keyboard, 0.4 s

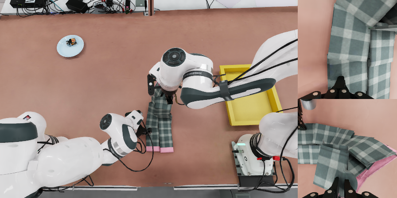R 76 815 323, 1 100 1, -6 -1 100, 12. L -23 1007 178, 48 88 2, 88 -48 3, 0. Camera 1028, -2 93 36, 100 2 0

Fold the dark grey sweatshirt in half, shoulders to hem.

R> x12
